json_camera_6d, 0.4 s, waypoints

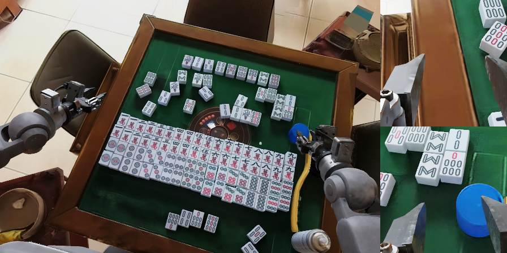R 366 19 919, 1 -41 91, 100 1 -1, 42. L -313 -119 989, 35 -46 82, 91 39 -17, 44. Camera 992, 0 -39 -92
{"right": {"position": [0.366, 0.019, 0.919], "rotation": [0.009, -0.911, -0.413, 1.000, 0.013, -0.007], "gripper": 0.042}, "left": {"position": [-0.313, -0.119, 0.989], "rotation": [0.243, -0.801, -0.547, 0.906, 0.388, -0.167], "gripper": 0.044}}

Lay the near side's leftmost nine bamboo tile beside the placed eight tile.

{"done": true}
